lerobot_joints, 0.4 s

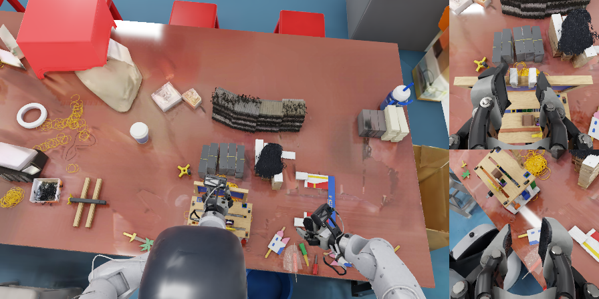R joints -38 8 16 -111 -6 -35 10, 356 -297 251, 44 72 -54, 70 -65 -30, 35. L joints 55 -82 -30 -109 100 55 -72, 459 -20 280, 87 -6 -49, -9 -100 -2, 32. Camera 58 -50 1396, 44 2 -90, 8 -100 1
{"right_j1.pos": -37.8, "right_j2.pos": 8.1, "right_j3.pos": 15.7, "right_j4.pos": -110.8, "right_j5.pos": -5.9, "right_j6.pos": -34.8, "right_j7.pos": 10.2, "right_grip.pos": 29, "left_j1.pos": 55.2, "left_j2.pos": -82.4, "left_j3.pos": -30.1, "left_j4.pos": -108.6, "left_j5.pos": 99.8, "left_j6.pos": 55.0, "left_j7.pos": -72.4, "left_grip.pos": 27}

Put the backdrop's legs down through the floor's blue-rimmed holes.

{"right_j1.pos": -37.8, "right_j2.pos": 8.1, "right_j3.pos": 15.7, "right_j4.pos": -110.8, "right_j5.pos": -5.9, "right_j6.pos": -34.8, "right_j7.pos": 10.2, "right_grip.pos": 29, "left_j1.pos": 61.5, "left_j2.pos": -86.9, "left_j3.pos": -34.2, "left_j4.pos": -106.4, "left_j5.pos": 102.6, "left_j6.pos": 52.1, "left_j7.pos": -68.2, "left_grip.pos": 0}
